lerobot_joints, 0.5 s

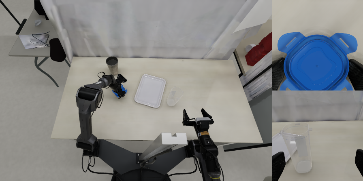R joints 3 -1 0 -2 18 2, 178 -287 193, 97 8 -24, 7 -100 -3, 99. L joints -13 121 -72 -19 35 51, 394 168 14, 15 -19 -97, -76 -65 1, 88. Camera -89 48 969, 46 0 -89, 1 -100 1
{"right_j1.pos": 3.4, "right_j2.pos": -0.7, "right_j3.pos": 0.3, "right_j4.pos": -2.0, "right_j5.pos": 18.2, "right_j6.pos": 2.4, "right_grip.pos": 100, "left_j1.pos": -12.8, "left_j2.pos": 121.3, "left_j3.pos": -71.7, "left_j4.pos": -18.7, "left_j5.pos": 34.9, "left_j6.pos": 50.7, "left_grip.pos": 88}

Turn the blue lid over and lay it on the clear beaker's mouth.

{"right_j1.pos": 3.4, "right_j2.pos": -0.7, "right_j3.pos": 0.3, "right_j4.pos": -2.0, "right_j5.pos": 18.2, "right_j6.pos": 2.4, "right_grip.pos": 100, "left_j1.pos": -14.8, "left_j2.pos": 113.2, "left_j3.pos": -69.8, "left_j4.pos": -16.8, "left_j5.pos": 37.1, "left_j6.pos": 44.9, "left_grip.pos": 77}
